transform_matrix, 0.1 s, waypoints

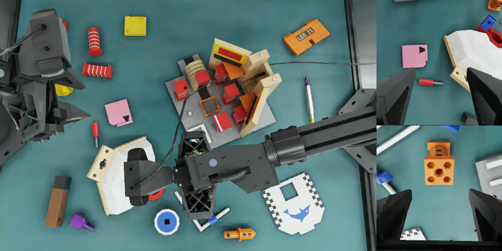R -120 -20 111, 2 -1 -100, 100 8 1, 58. L -5 178 263, 4 -52 -85, -96 -26 11, 50. Camera -158 14 784, 21 -3 -98, 0 -100 3
right matrix: -0.079 0.997 0.016 -0.120 0.997 0.080 -0.009 -0.020 -0.010 0.015 -1.000 0.111; gripper: 0.058
left matrix: 0.278 -0.960 0.044 -0.005 -0.812 -0.259 -0.523 0.178 0.513 0.110 -0.851 0.263; gripper: 0.050

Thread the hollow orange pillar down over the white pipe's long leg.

right matrix: -0.086 0.996 0.022 -0.120 0.996 0.087 -0.020 -0.017 -0.022 0.020 -1.000 0.084
left matrix: 0.274 -0.961 0.043 -0.006 -0.820 -0.257 -0.512 0.177 0.503 0.105 -0.858 0.264
